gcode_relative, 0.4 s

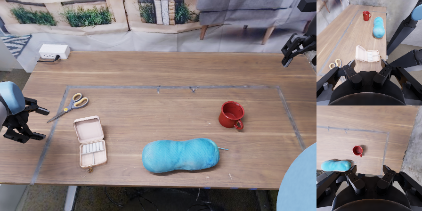R 559 -369 362, 0 0 -100, 9 -100 0, 85. L 439 416 204, 11 -66 -75, -99 -17 1, 85. Camera 91 47 795, 58 0 -81, 1 -100 0

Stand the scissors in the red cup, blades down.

T1 G91 G1 X0.3 Y-0.2 Z-1.2 A0.0 B0.0 C0.0 S84.9
T2 G91 G1 X14.4 Y6.7 Z-15.8 A4.0 B5.5 C1.8 S85.0
